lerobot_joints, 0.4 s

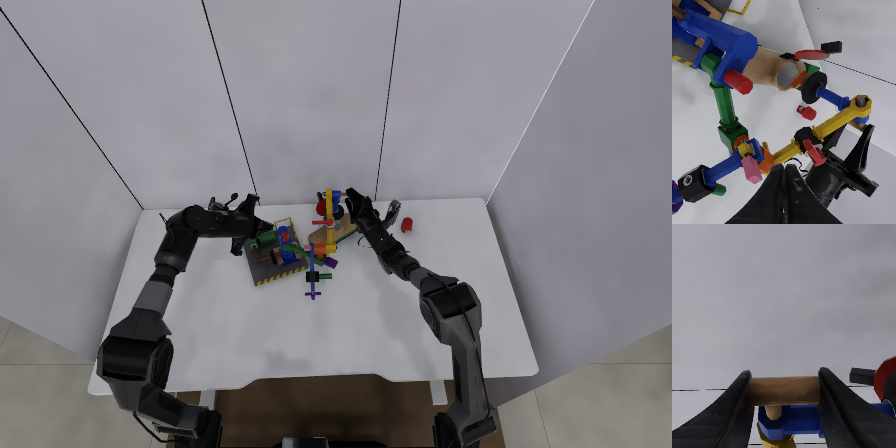R joints 23 124 -77 -11 -46 100, 549 -53 234, 87 50 5, 2 6 -100, 34. L joints -7 92 -86 -37 57 -51, 406 153 302, 45 -56 -70, 66 -32 68, 0. Camera -105 -28 1071, 56 1 -83, 2 -100 -1
{"right_j1.pos": 23.3, "right_j2.pos": 124.3, "right_j3.pos": -76.9, "right_j4.pos": -10.7, "right_j5.pos": -46.0, "right_j6.pos": 99.8, "right_grip.pos": 34, "left_j1.pos": -7.2, "left_j2.pos": 91.6, "left_j3.pos": -86.0, "left_j4.pos": -37.0, "left_j5.pos": 57.1, "left_j6.pos": -50.7, "left_grip.pos": 0}

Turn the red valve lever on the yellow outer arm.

{"right_j1.pos": 24.3, "right_j2.pos": 125.1, "right_j3.pos": -74.9, "right_j4.pos": -7.3, "right_j5.pos": -49.3, "right_j6.pos": 97.3, "right_grip.pos": 32, "left_j1.pos": -7.2, "left_j2.pos": 91.6, "left_j3.pos": -86.0, "left_j4.pos": -37.0, "left_j5.pos": 57.1, "left_j6.pos": -50.7, "left_grip.pos": 0}
